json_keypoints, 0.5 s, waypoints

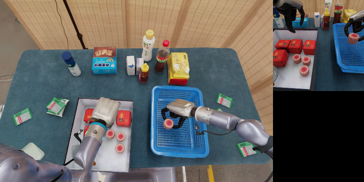R 345 -201 136, -50 51 -69, 81 55 -18, 41, tips -19 88 117, -36 125 135, -34 80 85, -48 80 71, -62 79 58. L 385 40 186, 0 -9 -100, 91 -42 4, 51, tips -6 86 125, 8 129 142, 19 78 94, 34 77 79, 51 79 68. Camera 199 -22 831, 41 -7 -91, -12 -99 2
{"right": {"points": [405.4, -263.0, 219.4, 320.0, -218.3, 141.6, 369.6, -184.5, 130.6], "thumb": [-18.9, 88.0, 117.3], "index": [-35.6, 124.9, 135.0], "middle": [-34.5, 80.2, 85.3], "ring": [-48.3, 80.1, 71.0], "little": [-61.5, 79.2, 57.6]}, "left": {"points": [385.3, 50.2, 306.0, 417.3, 24.8, 187.8, 353.3, 54.8, 185.2], "thumb": [-6.3, 85.8, 125.2], "index": [8.3, 129.4, 142.3], "middle": [19.2, 78.1, 94.5], "ring": [34.2, 77.2, 78.9], "little": [50.9, 78.9, 68.4]}}

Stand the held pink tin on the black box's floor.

{"right": {"points": [460.5, -140.7, 250.1, 420.7, -63.8, 166.4, 440.0, -60.2, 162.9]}, "left": {"points": [431.4, 46.0, 311.2, 469.8, 26.1, 192.8, 393.0, 34.6, 191.7], "thumb": [-6.3, 86.2, 124.6], "middle": [19.2, 78.1, 94.4]}}
